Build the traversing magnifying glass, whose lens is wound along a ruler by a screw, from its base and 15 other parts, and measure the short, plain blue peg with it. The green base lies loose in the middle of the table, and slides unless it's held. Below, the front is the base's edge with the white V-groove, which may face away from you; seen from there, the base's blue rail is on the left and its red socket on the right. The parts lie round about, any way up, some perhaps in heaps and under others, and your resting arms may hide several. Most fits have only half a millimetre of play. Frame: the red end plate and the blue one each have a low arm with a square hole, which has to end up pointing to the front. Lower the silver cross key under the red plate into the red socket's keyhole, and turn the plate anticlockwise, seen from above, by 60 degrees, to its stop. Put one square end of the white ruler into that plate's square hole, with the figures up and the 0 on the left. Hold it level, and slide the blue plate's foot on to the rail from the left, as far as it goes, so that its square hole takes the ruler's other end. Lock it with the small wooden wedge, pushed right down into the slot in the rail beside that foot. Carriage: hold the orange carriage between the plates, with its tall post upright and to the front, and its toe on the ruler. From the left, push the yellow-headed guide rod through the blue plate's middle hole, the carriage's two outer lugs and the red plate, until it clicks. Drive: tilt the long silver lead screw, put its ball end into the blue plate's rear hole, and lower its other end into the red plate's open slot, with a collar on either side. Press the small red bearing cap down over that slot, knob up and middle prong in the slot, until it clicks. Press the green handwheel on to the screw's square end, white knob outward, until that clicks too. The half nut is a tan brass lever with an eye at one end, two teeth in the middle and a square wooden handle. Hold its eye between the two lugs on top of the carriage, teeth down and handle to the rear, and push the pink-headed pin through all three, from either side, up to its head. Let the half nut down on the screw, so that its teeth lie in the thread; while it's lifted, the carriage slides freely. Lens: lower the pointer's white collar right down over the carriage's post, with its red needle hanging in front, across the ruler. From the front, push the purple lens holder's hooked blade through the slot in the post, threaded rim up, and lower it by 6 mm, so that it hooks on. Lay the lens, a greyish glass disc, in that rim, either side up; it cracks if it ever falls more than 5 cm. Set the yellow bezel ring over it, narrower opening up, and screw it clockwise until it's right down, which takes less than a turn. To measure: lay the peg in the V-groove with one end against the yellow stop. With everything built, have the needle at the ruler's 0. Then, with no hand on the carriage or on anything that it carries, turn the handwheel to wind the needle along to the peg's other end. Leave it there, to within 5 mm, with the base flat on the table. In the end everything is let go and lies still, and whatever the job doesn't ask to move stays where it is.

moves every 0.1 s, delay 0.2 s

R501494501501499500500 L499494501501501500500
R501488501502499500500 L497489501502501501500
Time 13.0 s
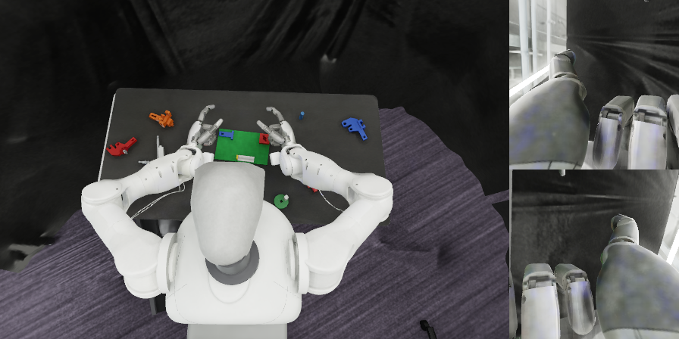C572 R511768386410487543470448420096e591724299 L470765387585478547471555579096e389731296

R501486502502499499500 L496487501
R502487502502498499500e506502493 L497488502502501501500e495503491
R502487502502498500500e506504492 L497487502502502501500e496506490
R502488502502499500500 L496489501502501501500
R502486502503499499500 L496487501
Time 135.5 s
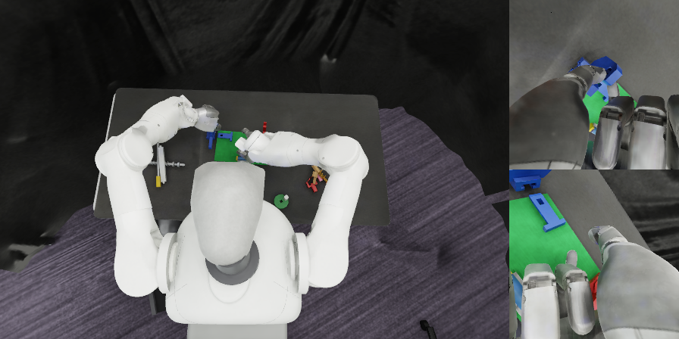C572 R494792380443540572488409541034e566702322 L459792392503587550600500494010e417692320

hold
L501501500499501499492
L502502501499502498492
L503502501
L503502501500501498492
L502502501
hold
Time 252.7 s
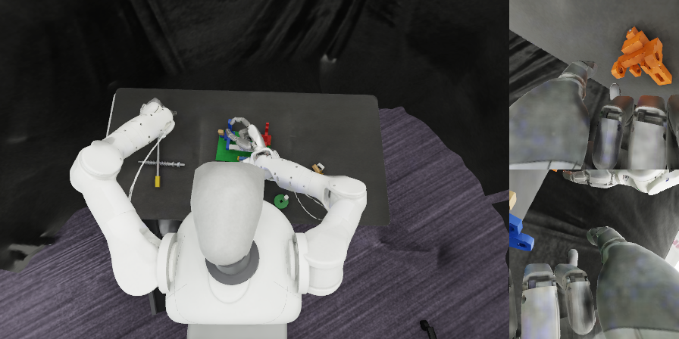C572 R479773379407510535464477410028e577738302 L415789405525594521413512548034e398696312

L497501501e512492507
L497501501499498501500e514490508
L498499503
L498501502500498501500
L497501501
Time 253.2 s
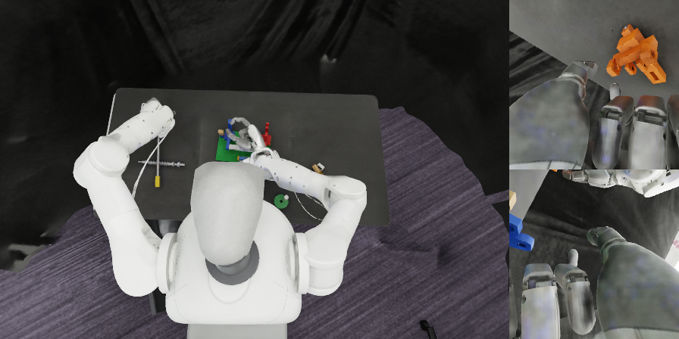C572 R479773379407510535464477410028e577738302 L413790405523595520411512544034e402694314

L497501501499498500500e513493506
L497501501e516491508
L499499503499499501500
L498501501
L498502501499499501500
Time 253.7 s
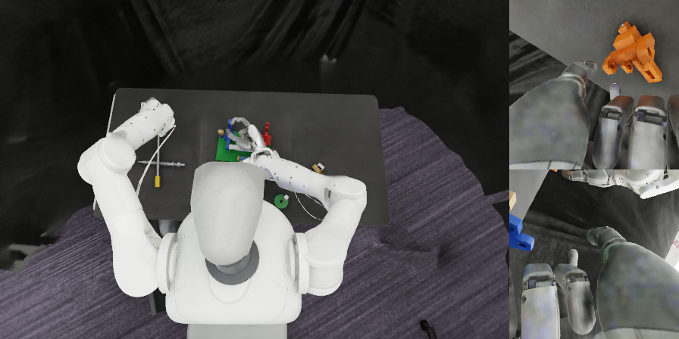C572 R479773379407510535464477410028e577738302 L412790406521596520410512541034e407692316

Le512495505
Le511494504
L501498501
hold
hold
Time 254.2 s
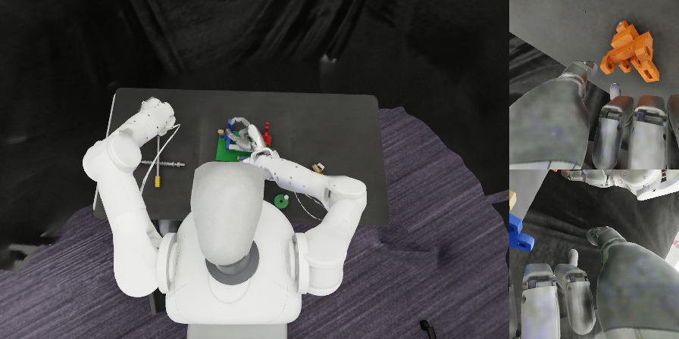C572 R479773379407510535464477410028e577738302 L411791406520596519409511540034e410691318

hold
hold
hold
hold
L500503501
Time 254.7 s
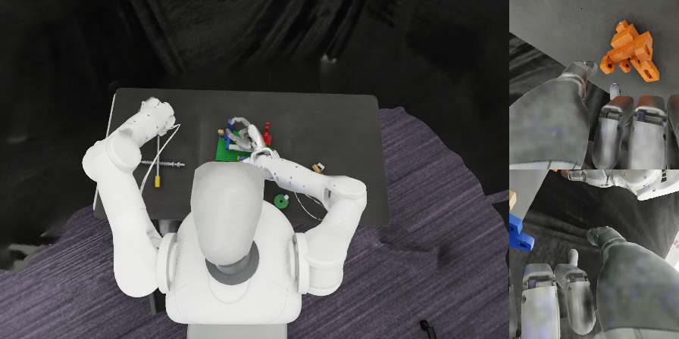C572 R479773379407510535464477410028e577738302 L411791406520596519409511540034e410691318

L501506501
L502508501
L501507501e512501505
L501506500501499500500e513500505
L501502501
L501503501
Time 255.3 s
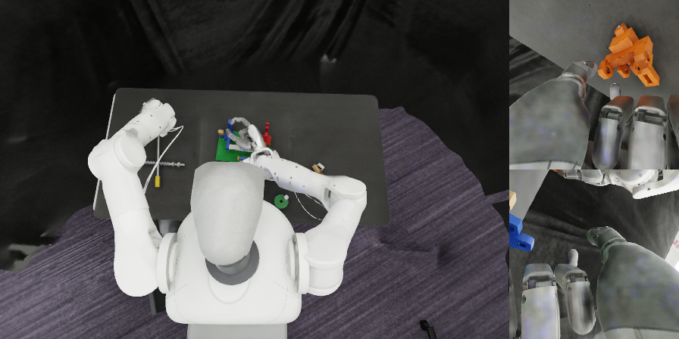C572 R479773379407510535464477410028e577738302 L411794407520596520409511539034e413693319

L501504501
L501505500
L501504500e511500504
L501504500e513500504
L501503501
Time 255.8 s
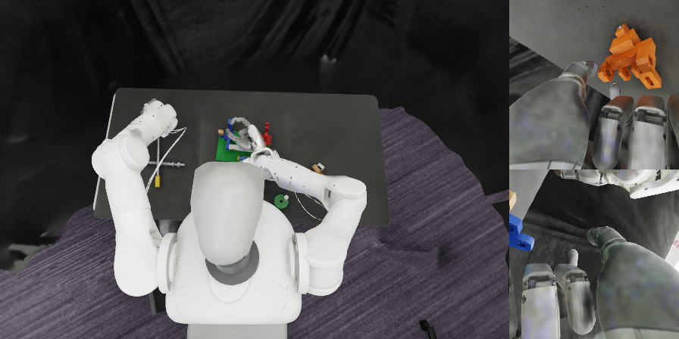C572 R479773379407510535464477410028e577738302 L412796407520596520408511539034e415694320

L500504500
L501504500
L501503500
L501502501
L501503501e509501503
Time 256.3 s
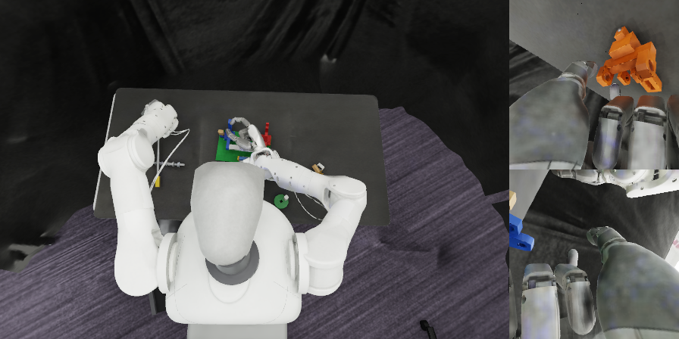C572 R479773379407510535464477410028e577738302 L412797408520596521408510539034e418695321

L501504500e510501503
L501502500
L500502500
L500503500
L501503500
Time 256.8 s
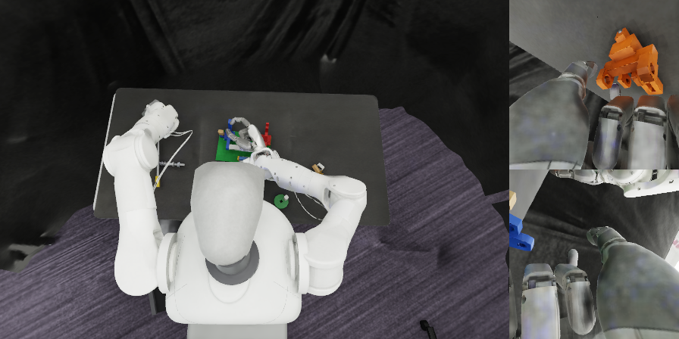C572 R479773379407510535464477410028e577738302 L412799408520596521408511539034e421696321

hold
hold
hold
hold
L500500499500500500464
L500500500500500500464
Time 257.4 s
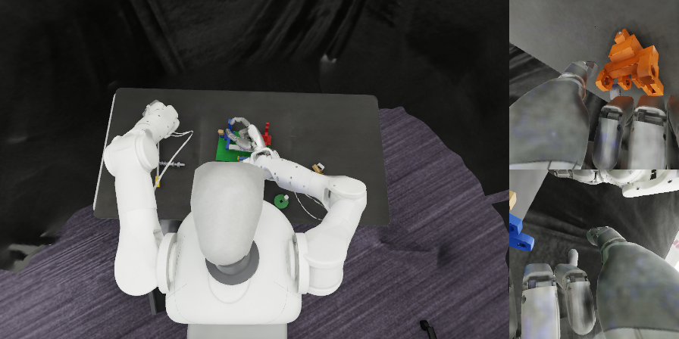C572 R479773379407510535464477410028e577738302 L412799408520596521409511539034e421697321

L500500500500500500484
L500500500500500500484
L499500500500500500484
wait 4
L500494500
L500488500
L500485501
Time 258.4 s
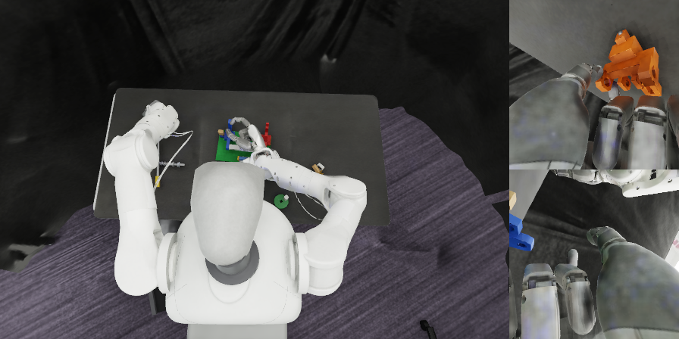C572 R479773379407510535464477410028e577738302 L412799408520596520409511539018e421696321

L500486500
L499491500
L503494496501500496490
Re500506495 L507493493501500492490e497486497
Re500507494 L508492493502499491490e496485496
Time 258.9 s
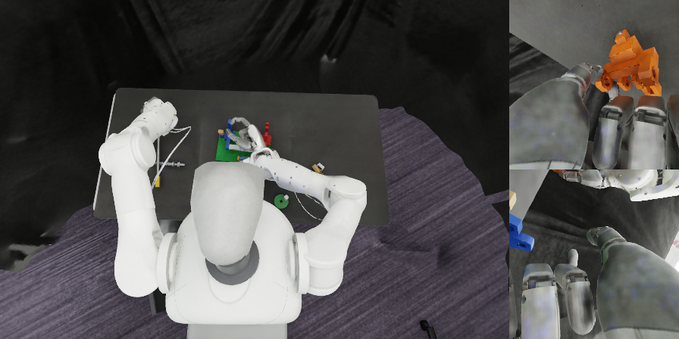C572 R479773379407510535464477410028e577738302 L413793407521596521409512539018e420691321

L509492492502500492490
L505495495501500495490
R501499498498499503500 L505495496502499495490
R502497495494498505500 L508494493502499492490
R503497494493498506500 L508493493502500491490
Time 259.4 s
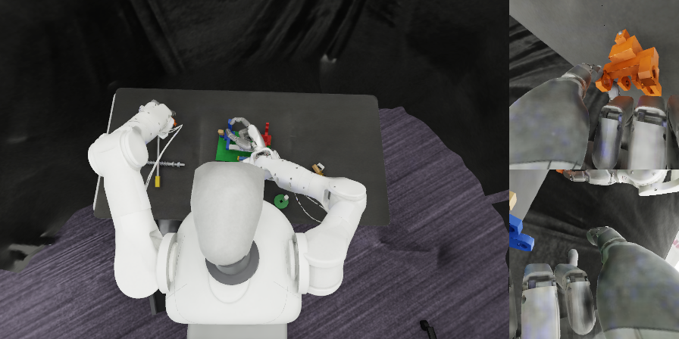C572 R479773379407509534464476410028e577739301 L417790404534591523411523539018e416685319

R503497495493498506500 L508493493502500491490
R502498497496499503500 L505495496501500495490
R502498497496499503500 L505495496501500495490
R503497495494498505500 L508494493502500492490
R503497495493497506500 L508493492502499491490
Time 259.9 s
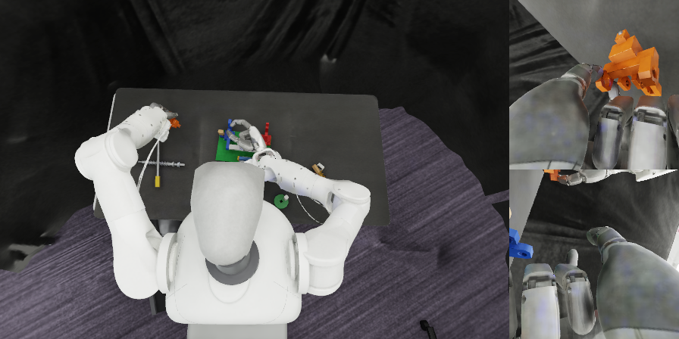C572 R480771377405504531470463412028e580740298 L420787400546585525415534540018e411681316

R503497495493498505500 L508493492502499491490
R502498497497499503500 L505495495501500495490
R502498497497498503500 L505496496501500495490
R502497495494498505500 L508494493502500492490
R503497494493498506500 L508493492502499491490
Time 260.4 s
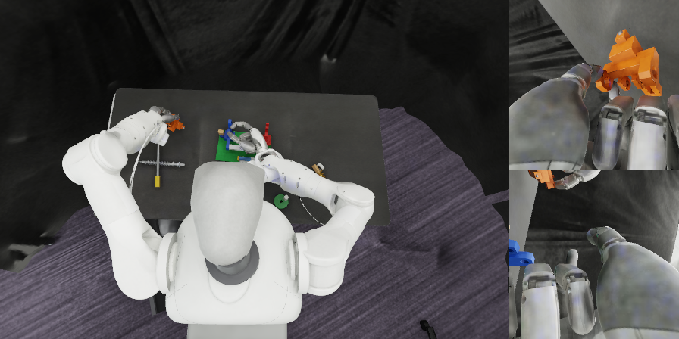C572 R481769374404498527477452415028e582739296 L424784397557578527420545540018e405679312

R503497494493498506500 L508492492502499491490
R502498497496499503500 L505495496501500494490
R502498497496498503500 L505496496501500494490
R503497495494497505500 L508494493502500492490
R503497494493498505500 L509493492502500491490
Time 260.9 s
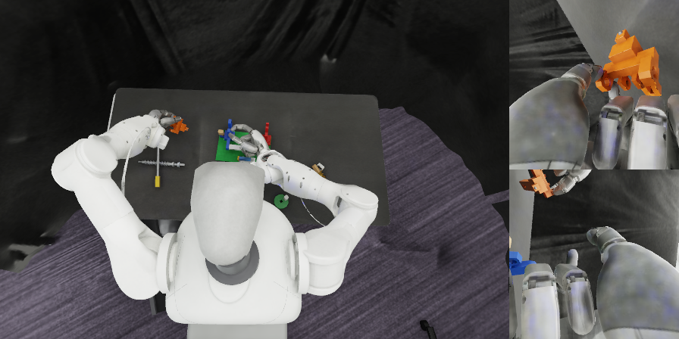C572 R482768372404491525485441420028e584739294 L428780393567568529427555541018e400678309

R503496494493498505500 L509493492502500491490
R502498497497498503500 L505495495501499495490
R502498497497498503500 L504495496501499495490
R502497495494498505500 L507494494502500492490
R503497495493498506500 L509493492502500491490
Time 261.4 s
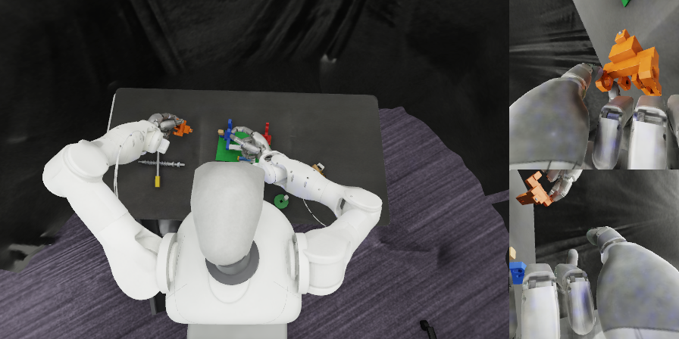C572 R483766370404484522494433426028e587739292 L432777389576558531435563542018e395678306

R503496494494497506500 L509493492502500491490
R502498496497498503500 L505495496501500494490
R502498497496499503500 L505496495501499495490
R502497495494498505500 L508494493502499492490
R503497494494497505500 L508493492502500491490
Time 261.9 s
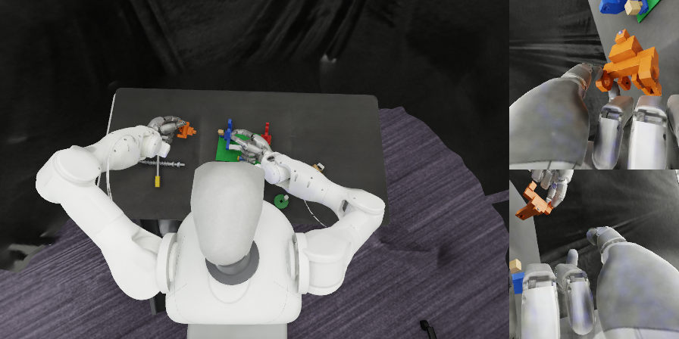C572 R484765367405477521503425434028e588738291 L436774385583546532444570544018e390679302

R503496494494497505500 L508493492502500491490
R502497497496498503500 L505496496501500495490
R502498496496498503500 L505496495501500495490
R502497494495498505500 L508494492502499492490
R502497494494498506500 L509493492502499490490
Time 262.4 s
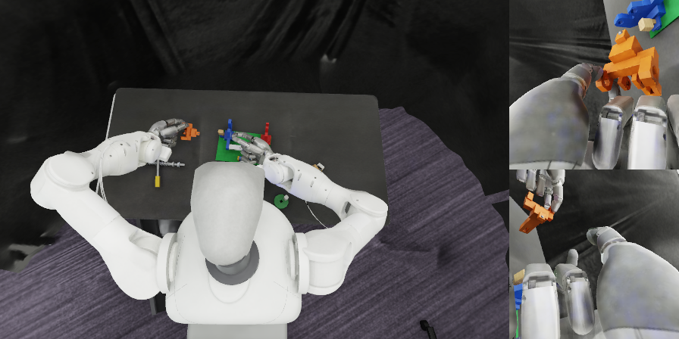C572 R485763365407471520513419442028e590738289 L439771382588533534454576545018e386681299

R503496494493497505500 L509493492502500490490
R502498496496498503500 L505496495501500495490
R502498497497498503500 L505496495501500495490
R502496495495498505500 L508494493502500492490
R503496494494498505500 L509494492502500491490
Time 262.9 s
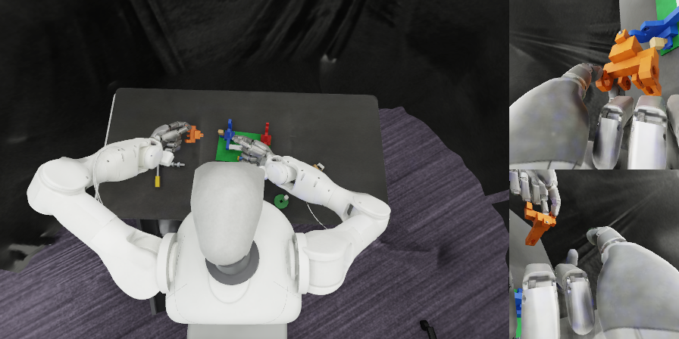C572 R486762363409464521522415451028e591738287 L443768378592520535465581547018e383684297

R503497494494497505500 L508493492501499491490
R502498496497498503500 L505496495501499495490e494507494
R502497496497498504500 L505496495501500495490e494508494
R502496494494497505500 L508494493501500492490
R502497494493497505500 L509493492502500491490
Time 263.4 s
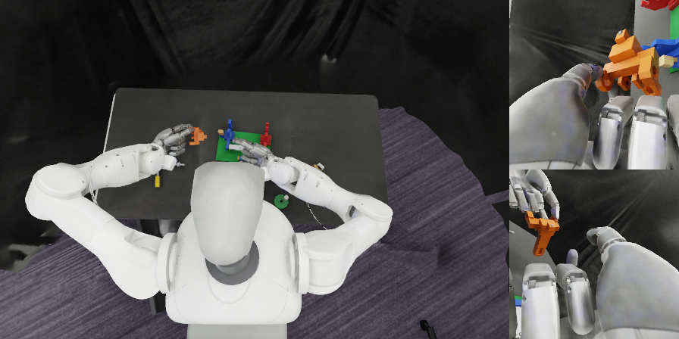C572 R487760360412458522532414461028e593737285 L447765374593506536476584549018e380687294

R503496494494497506500 L508493492502500491490
R502497496497498503500 L505496495501500495490
R502498496497498503500 L505497495501500495490e494510494
R502497494495498505500 L508494493502499492490e493514492
R503496493494498506500 L508494492502499490490
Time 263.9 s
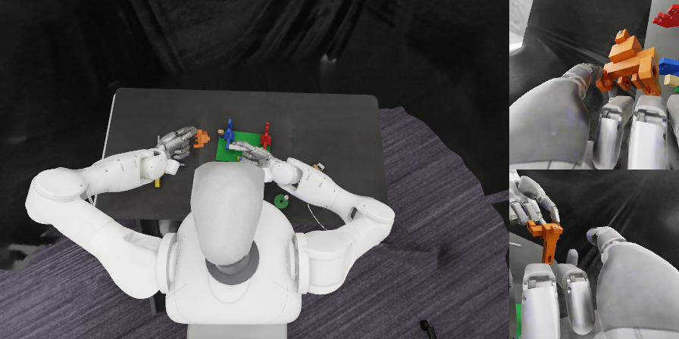C572 R488759358415452523541414471028e594737284 L450761371593493536487585551018e378690292

R503495494494497506500 L509493492502500491490
R501497496497498503500 L505496495501500495490
R501498496497498503500 L505496495501500495490e495511493
R503497494495497505500 L508494493502500492490e494515492
R503496493494497505500 L508494492501500491490
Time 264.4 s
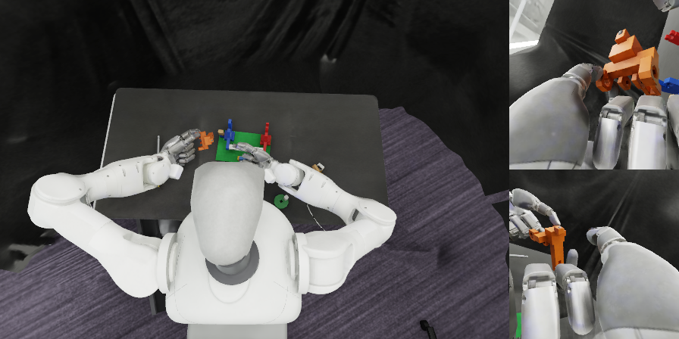C572 R489757355420446526550416482028e595737282 L454758367591479536499585553018e376695290

R503496494494497505500 L509493492502500491490
R502497496497498503500 L505496495501499495490
R502497496497498503500 L506497495501500494490e497512494
R502496494495498505500 L508494493502500492490e497516493
R502496493495497506500 L508494491501499491490
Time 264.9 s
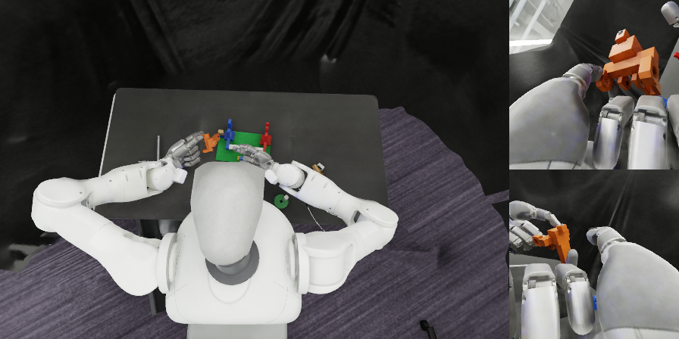C572 R490756353423442529558419492028e596737281 L458755363587465536510583555018e375700289

R503496493494497506500 L509493491502500491490
R502497496497498503500 L505496495501500495490
R502497496498498503500 L506496495501500495490e498513494
R502496494495498505500 L508494493502500492490e498518493
R503496493494497506500 L508495492502500491490
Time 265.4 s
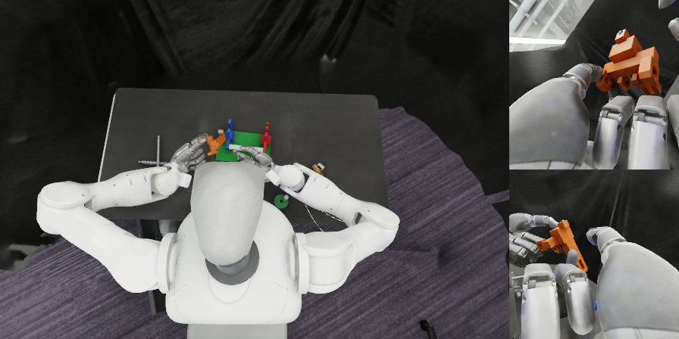C572 R491755351428438532566425502028e597737279 L461752360581453535521579557018e374706288

R503495493495497506500 L508494492502500491490
R502497496497498503500 L506496495501500495490
R501498498 L506496495500500495490e499513493
L507495494501500494490e499518491
L505496494501500494490
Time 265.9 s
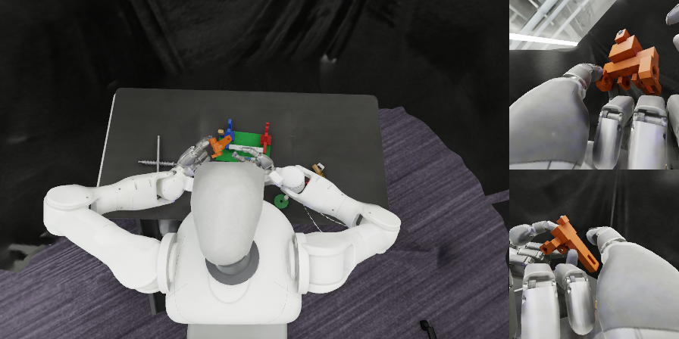C572 R491753349433436536572431512028e597736278 L464749356574442534532574559018e375712287

L505496495501500494490
L506496495501500495490e501517492
L505497495501500495490e501516491
L503498497501500496490
L503498497501500497490
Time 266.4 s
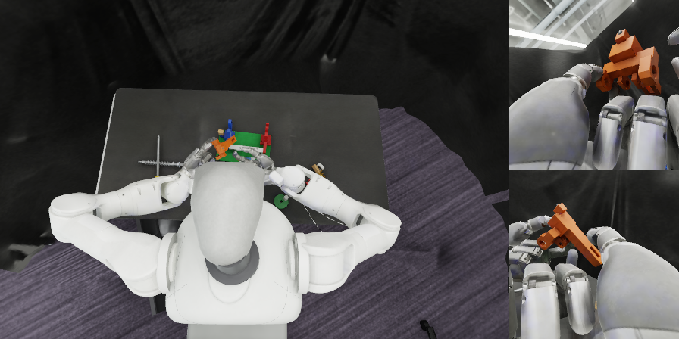C572 R492753348432436536572431511028e597736278 L467747353567434533539570560018e375720283

L504497497501500497490
L504497497501500497490
L503498497500500497490
L503498497500500497490
L503498497e501511492
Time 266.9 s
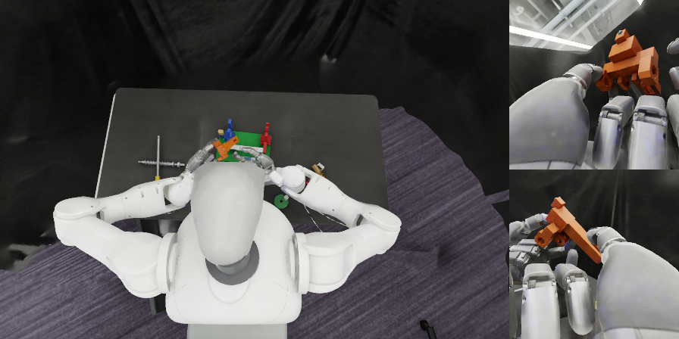C572 R492753348432435535572431511028e597736278 L469745352563429533543566561018e375724282

L503498497501500498490e501511492
L502499498501500497490
L502498498
L502498498500500498490
L503498498e502512491
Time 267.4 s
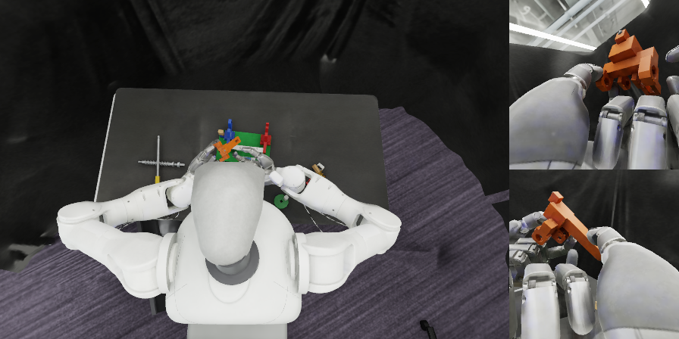C572 R492753348432435535572431511028e597736278 L470744350560426532546564562018e376729279

L503498498500500498490e503514488
L502500498500500497490
L503499498
L502498498501500498490
L502498498e503511491
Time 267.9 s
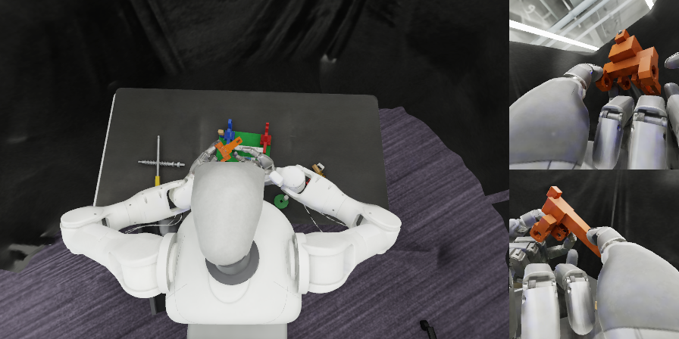C572 R492753348432435535572431511028e597736278 L471744349557424532548562562018e377732276

L501499499e502510490
hold
hold
hold
R497496503501499500500
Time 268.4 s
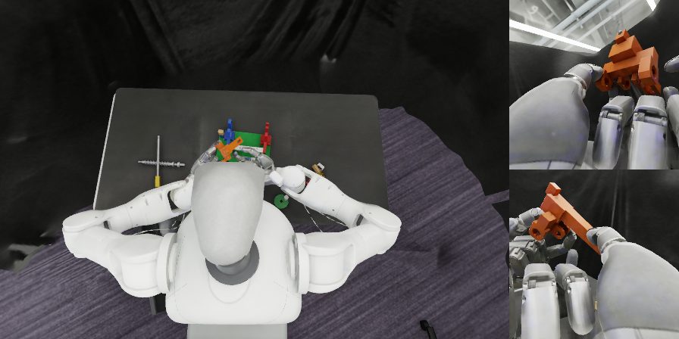C572 R492753348432435535572431511028e597737278 L471743349555423532549561562018e378735274

R493492506503499500500
R494493506
R494493505501499500500
R492492505
R494493504501499501500
R496496502
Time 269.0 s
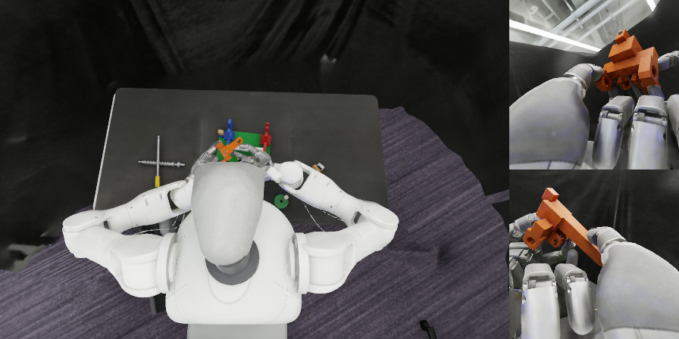C572 R489750351431435532571431511028e596737280 L471743349555423532549561562018e378735274

R497498502
R497498502
R497497501
R499498501
hold
